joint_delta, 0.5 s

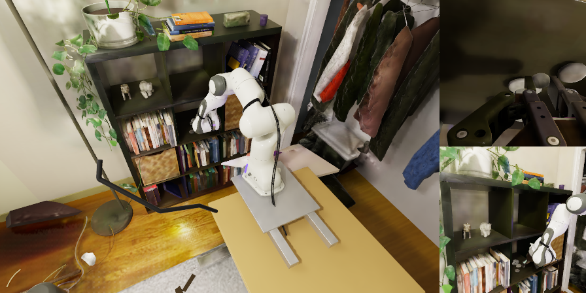R joints 3 73 4 -94 3 201 -12, 694 88 54, 53 10 -84, -18 98 0, 21. Camera -646 505 1211, 65 -29 -70, -40 -92 0

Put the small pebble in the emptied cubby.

R495480503463495506497479
